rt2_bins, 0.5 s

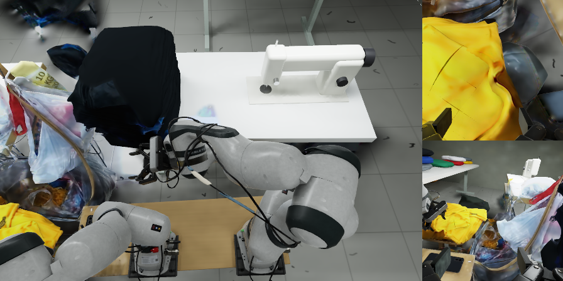R 210 274 858, -3 96 -27, 99 7 14, 89. L -94 716 577, 18 37 -91, -37 -83 -41, 89. Camera -149 -38 1696, 48 1 -88, -2 -100 -2

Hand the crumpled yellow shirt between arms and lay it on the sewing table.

0 128 128 128 128 128 128 0 128 128 118 122 130 129 0
